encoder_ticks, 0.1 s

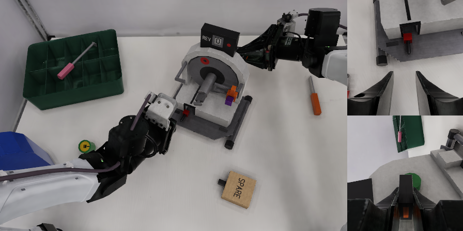R joints 2 122 86 5 -60 62, 490 -123 180, 40 88 -26, -10 -24 -97, 16. L joints -43 86 30 32 -12 -2, 312 64 102, 80 -46 -38, -52 -85 -5, 29. Camera -3 6 703, 50 7 -86, 4 -100 -5
2075,3437,3023,2104,1369,2758,16,1564,3025,2384,2416,1915,2030,29

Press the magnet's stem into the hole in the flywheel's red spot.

2075,3437,3023,2104,1369,2758,4,1542,3079,2382,2520,1870,1989,28
